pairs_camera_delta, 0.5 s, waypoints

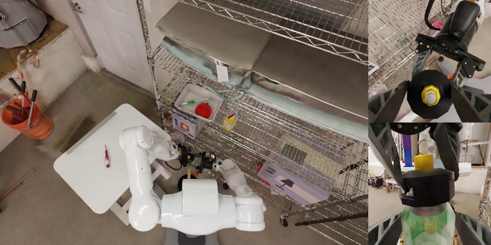R 37 252 1417, -97 -14 20, 22 -85 47, 62. L 34 226 1367, 52 29 80, 24 85 -46, 60. Camera 1297, -1 -49 -87

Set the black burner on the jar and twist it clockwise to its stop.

R: position x=+1 y=+0 z=+0 rotation rx=-0.2 ry=+0.4 rz=+0.1 grip=-42 | L: position x=+5 y=+1 z=+4 rotation rx=-2.1 ry=-6.3 rz=+3.9 grip=-41
